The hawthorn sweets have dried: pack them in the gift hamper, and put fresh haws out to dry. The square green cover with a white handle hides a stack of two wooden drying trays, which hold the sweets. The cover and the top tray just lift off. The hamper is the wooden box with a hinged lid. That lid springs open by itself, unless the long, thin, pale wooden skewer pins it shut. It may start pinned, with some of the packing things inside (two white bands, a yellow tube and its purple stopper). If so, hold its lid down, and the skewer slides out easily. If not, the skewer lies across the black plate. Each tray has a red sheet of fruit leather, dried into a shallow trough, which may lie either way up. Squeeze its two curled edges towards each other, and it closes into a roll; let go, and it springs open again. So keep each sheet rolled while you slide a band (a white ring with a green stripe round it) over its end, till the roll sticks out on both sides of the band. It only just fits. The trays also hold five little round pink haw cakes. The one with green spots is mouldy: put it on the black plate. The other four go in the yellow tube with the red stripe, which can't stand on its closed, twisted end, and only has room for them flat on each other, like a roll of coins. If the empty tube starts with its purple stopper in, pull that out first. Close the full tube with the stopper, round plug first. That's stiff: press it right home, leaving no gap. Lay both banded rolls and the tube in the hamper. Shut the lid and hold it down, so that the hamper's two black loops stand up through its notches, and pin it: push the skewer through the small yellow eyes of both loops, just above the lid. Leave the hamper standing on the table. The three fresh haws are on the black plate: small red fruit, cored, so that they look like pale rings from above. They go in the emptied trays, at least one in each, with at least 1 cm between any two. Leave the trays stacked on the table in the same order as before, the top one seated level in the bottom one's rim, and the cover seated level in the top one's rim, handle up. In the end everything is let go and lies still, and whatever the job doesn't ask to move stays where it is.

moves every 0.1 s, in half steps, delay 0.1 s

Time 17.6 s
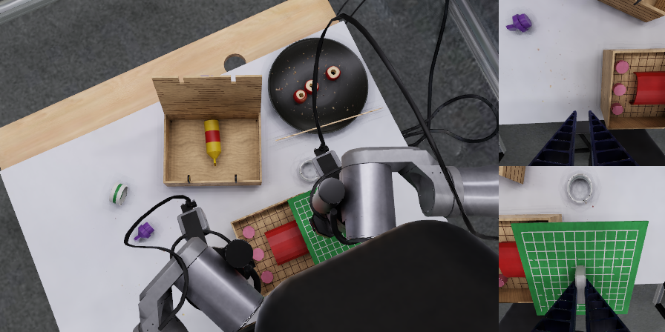C580 R549757268500600500592500539012e609677269 L492753246497600509592500538019e451688194

R622510543 L551532519e526504542
R598526536498502499490 L521516511e500496531
R574544526 L507504504
R541568512
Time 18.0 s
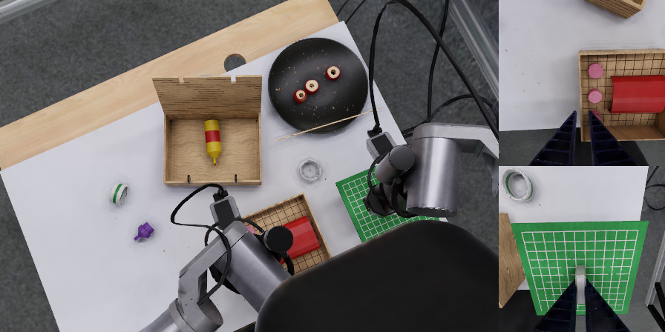C580 R570761276499600500592501539012e625665267 L502759250497600508592500538019e457690202

R519582503
R503570495 Le483492516
R504552497e478532482 Le479490519
R500532500e485524486 L496502503
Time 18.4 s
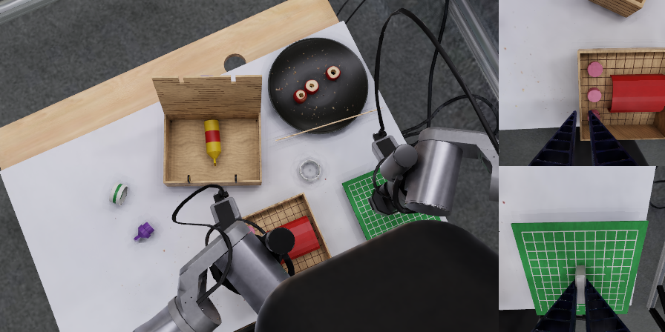C580 R574776277500600499592500539012e624668264 L502759249497600508592500538019e456689203

R501518498
R501508503500500500516
R497504501500498500516 Le492496507
R496500500500500500513 Le492496507
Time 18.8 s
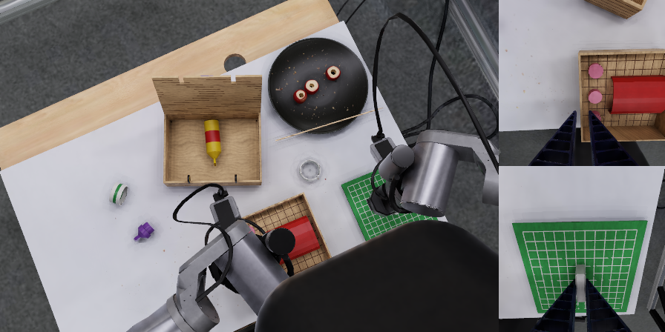C580 R575779277500600499592500539019e622671263 L502759250497600508592500538019e455689204

R496500498
hold
hold
hold
hold
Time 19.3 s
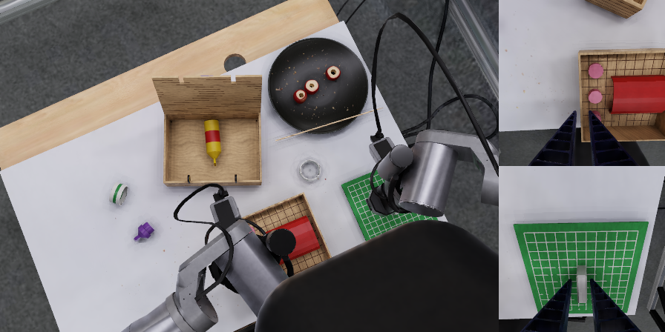C580 R574779277500600499592500539026e622670263 L502759250497600508593500538019e454688205

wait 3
R500466500 L498510499
R500430500 L497522501500498500500
R500430504 L496534500
R497446501 L497540496
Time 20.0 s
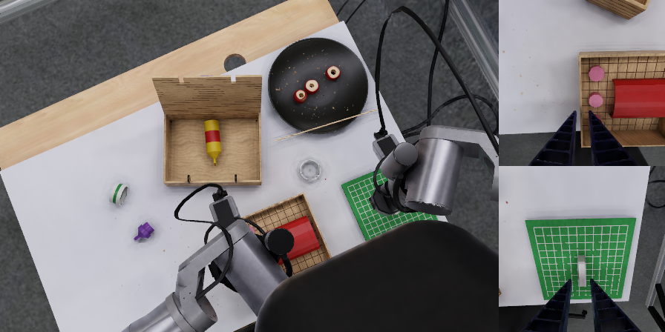C580 R574771277501600499592500538026e625667264 L501762250497600508592500539019e454688205

R500472500 L500532496
R500492500 L502520496e496498507
L504508497500500500482e496496509
L499502502500500500482
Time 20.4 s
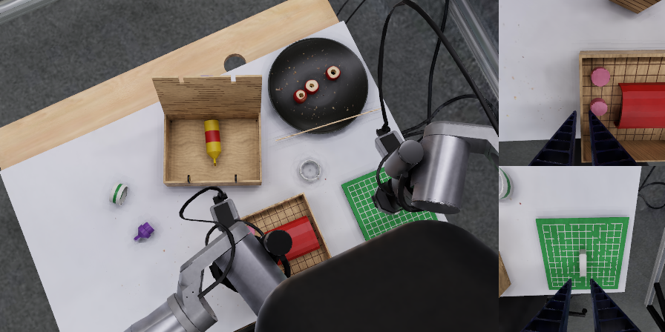C580 R574766277500600499592500539026e627665265 L501767250497600508592500539013e454688205

L499500502500500500494
hold
hold
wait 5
R463500511504504504513 L500488500
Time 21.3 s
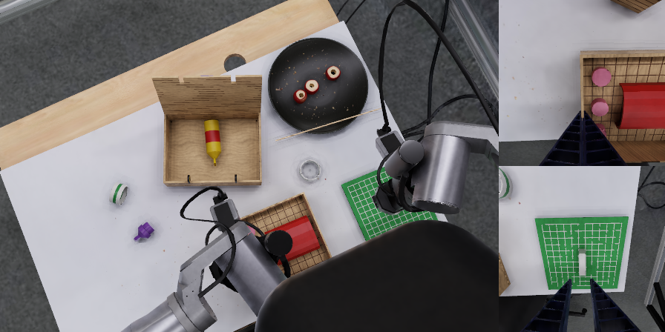C580 R574766277500600499592500539026e626665265 L501768249497600508592500539003e453688205

R427500521511508510513 L500474500
R390500532514508516507 L469466482
R378500533516510517500 L433466464
R373502535518512518500 L403482444
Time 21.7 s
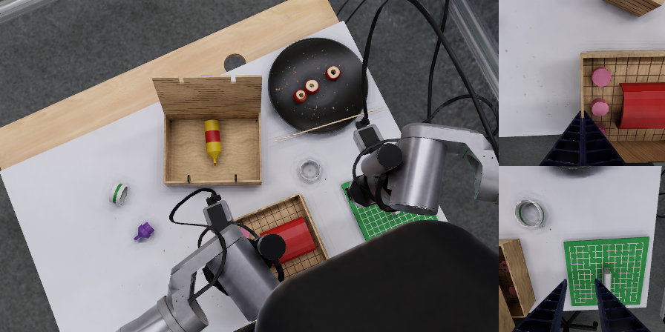C580 R558765283492599508594505533039e620672265 L496763247496600508592500539003e448686202

R374502533518512518500 L399496438
R374502533518512518500 L391502432
R374502533515512519500 L393502433
R374502533515512519500e417544478 L394504435
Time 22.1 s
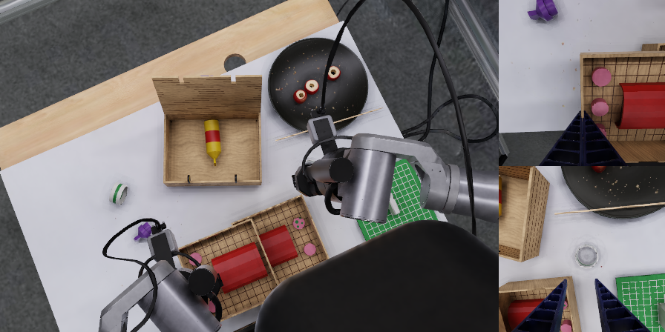C580 R531766290481596522596514524039e605682263 L473762235496600508592500539003e432676187

R376502534518512518500e411538473 L397508437
R377502532518512518500 L432534457e487468451
R376502534516512517500 L460560473e513506471
R390506528515510514500 L487560485
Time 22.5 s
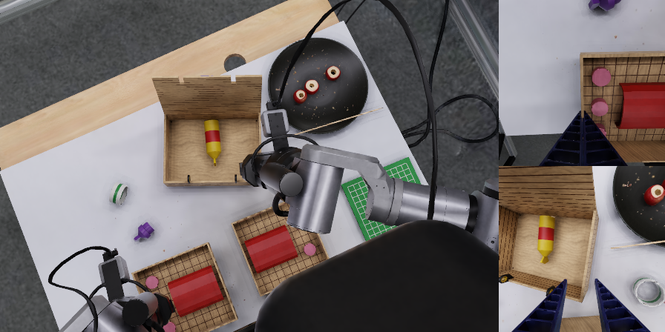C580 R505766298471588537595524518039e587689259 L455767225497600509592500538003e424665175

R407508525515510514500 L495548493
R442526513511508510500 L505532494
R469540504508504506500 L505518494
R491528500e488496510 L504508496498500499516
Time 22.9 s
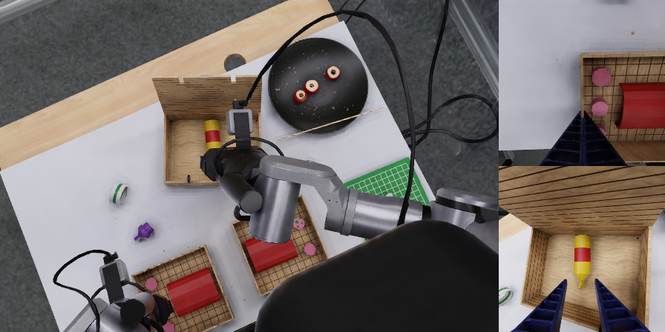C580 R488768303465581548594532514039e574690257 L453776224496600508592500539003e427668175

R496510496e498496517 L506502496498500499516
L504502497498500499511
L505502498
L506500496
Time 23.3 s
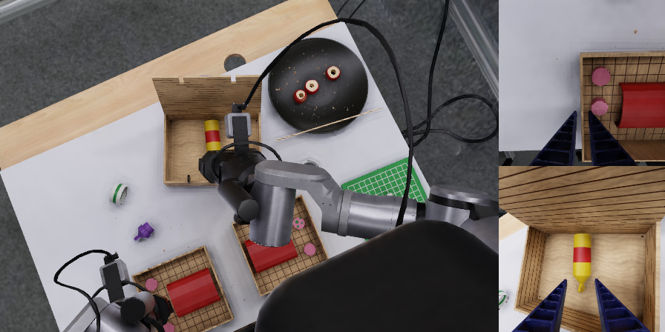C580 R487771303465580548594532513039e572690258 L453776224496600508592500539018e427669175

L506500496
L504500496
L504500496
L504500496
L504500496
L504500496
L504500497
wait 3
R496510507 L501490498502482501500
R495522515 L501480498504464502500
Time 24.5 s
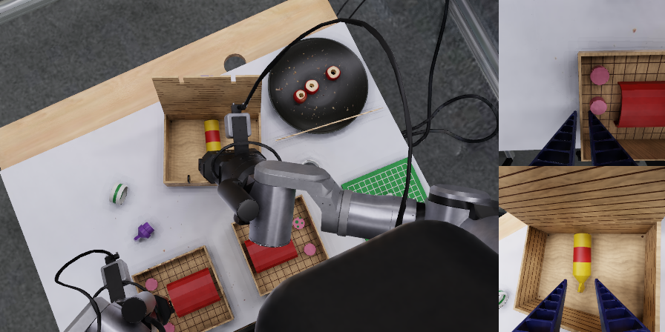C580 R487771303465580548594532514039e572690258 L454776224496600507591500542018e427669175

R492532521 L503472504503452504500
R488536523 L504468506503446504500
R490528520e469486527 L514470512505444503500
R496520516e478486529 L519476512504442504500
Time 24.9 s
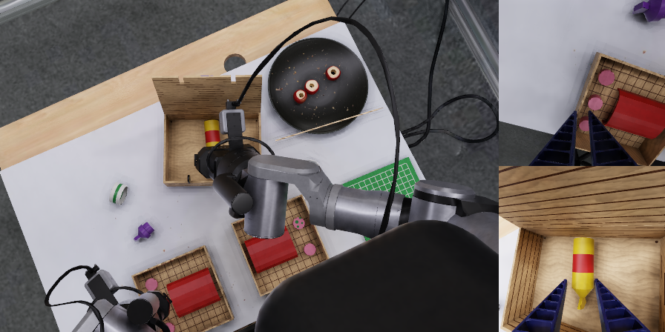C580 R484777306465580548593533514039e567689260 L454770224491599507570502572018e431671171

R501510512501500498479 L522484513504442504516e551540483
R504504504501502498479 L520490514504444504516e556542486
R500500500500500500487 L513504506504446502508
R501500498500500500488e501494516 L506516505504450502500
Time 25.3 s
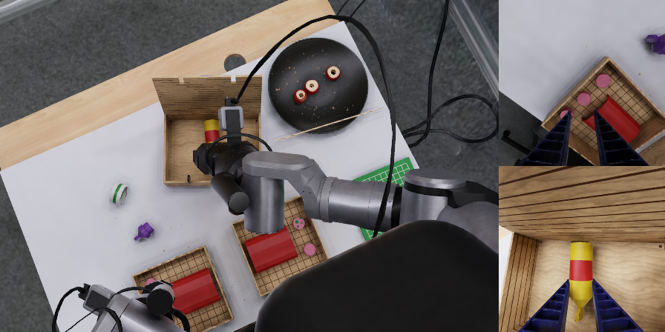C580 R484779308465580549594533513030e564687263 L459768226485599505533501594033e440678168

R502500501500500500488e502492519 L498520499501462503500
R503500504 L499518497501472503500
L495510497501486503500
hold
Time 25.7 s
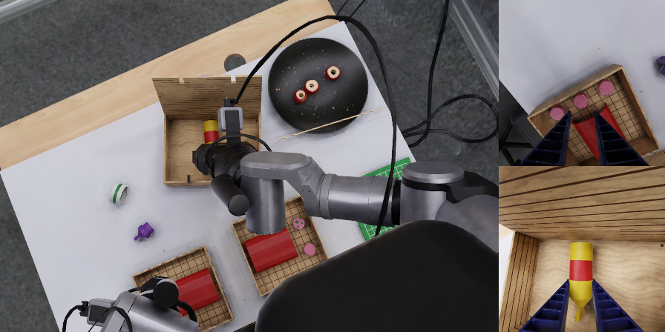C580 R484779308465580548594533513030e564686265 L459771227483598502509499600033e446682167

hold
hold
hold
hold
hold
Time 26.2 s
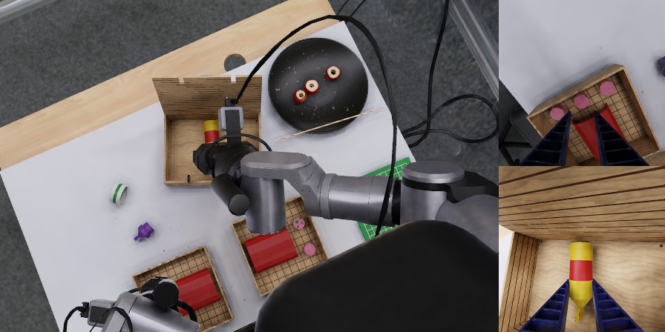C580 R484779308465580548594533513030e565686265 L459771226483598502508499600033e446682167

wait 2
R501494494500498500490
R503490490501496498490
R507494490506464492490
R511498492511434487490
R517498502513428487490
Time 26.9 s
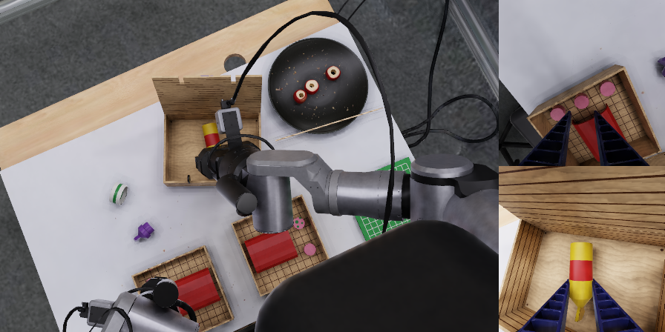C580 R486778306460581544591528531030e568685269 L459771226483598502508499600033e446682167

R510496498515426487490
R512496499516426486490
R513498500514426485490
R513498500514426485490
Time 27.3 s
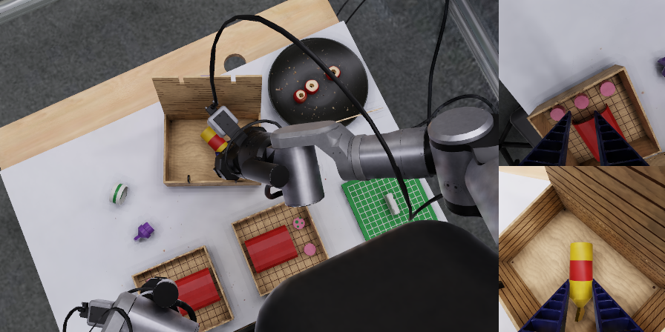C580 R489778305449582526563514577030e573676282 L459771226483598502508499600033e446682167

R518498504516426486490
R517502506513438487490
R516504508513450488490
R505506503507472495490e479486505
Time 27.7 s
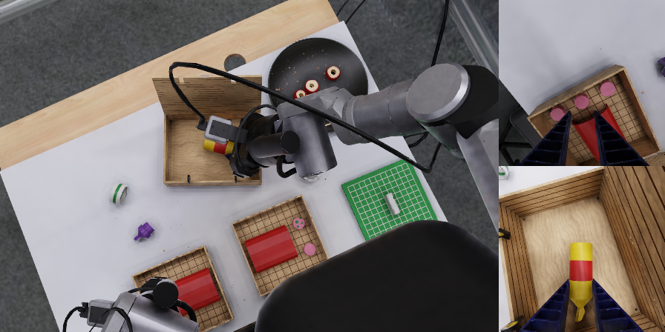C580 R492778305449585508520502598030e567664293 L459771226483598502508499600033e446682167

R501508503504492497490e504512493
R499506497497502501514
R501502498500500500509
R499500497500500500506
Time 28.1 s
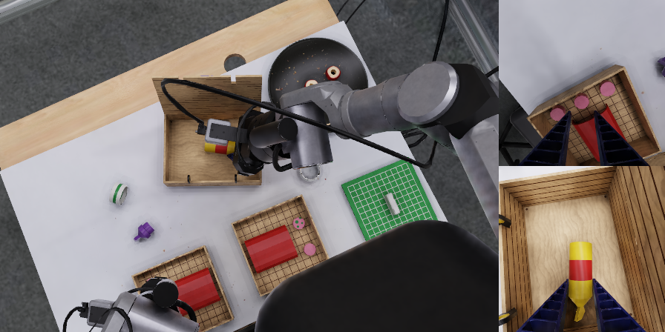C580 R493779306450586506512500599036e565663293 L459771226483598502508499600033e446682167

R496500496
hold
hold
R493500496503498486500
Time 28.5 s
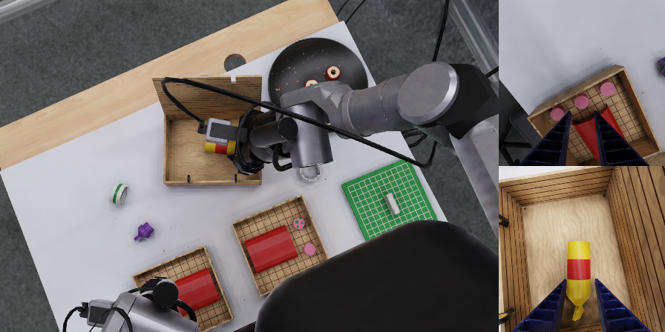C580 R493780306450586506513500599039e563663293 L459771226483598502508499600033e446682167

R490502497505500471500
R482500500507500463500e431504472
R489502504509500455500e417518447
R487500500505504467500
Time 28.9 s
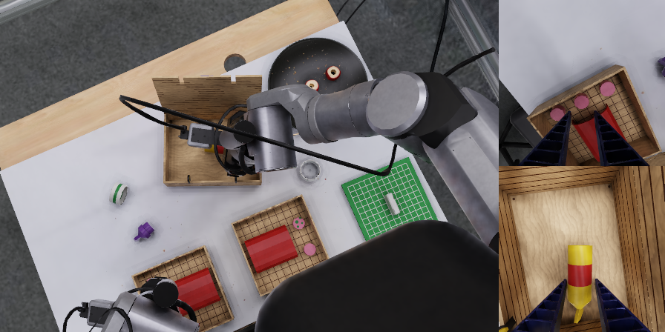C580 R492780306471595510512493599039e553663289 L459771226483598502508499600033e446682167

R487498503504504479500
R498500508503502490478
R496500504501500498478
R501500503500500500488
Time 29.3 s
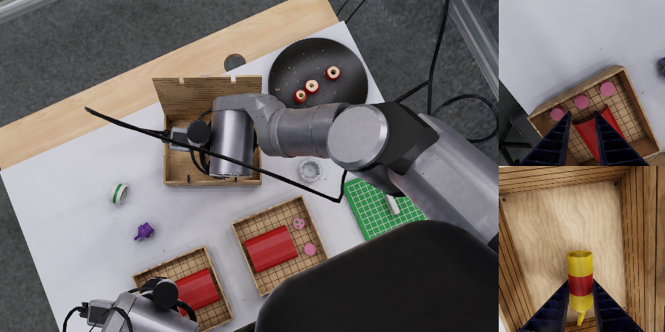C580 R490780306484598513512489599030e543665281 L459771226483598502508499600033e446682167

R499500497499502502488
R499500497500500500488
hold
hold
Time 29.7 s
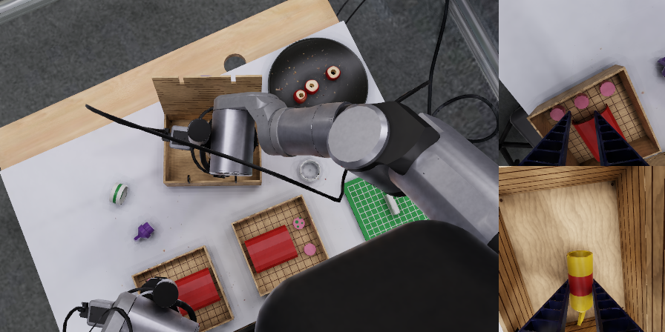C580 R490780306484598513513489599030e543665282 L459771226483598502508499600033e446682167

hold
hold
R498488499500500509490 L498510499
R498476499503498517490 L498522499
R501472498504496520490 L498532499
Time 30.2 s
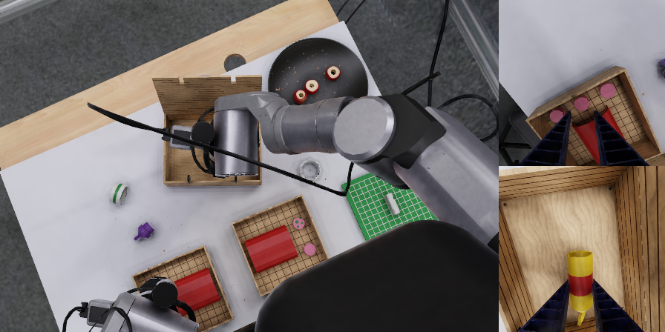C580 R490779307480597514514489598030e546663285 L458773226482598502508499600033e447682167

R497472487502496519490e562492538 L504538500
R499468493503498521490e573500532 L504530502
R496462489500500527490 L504520500
R496460489501498530490 L504508502500500500477
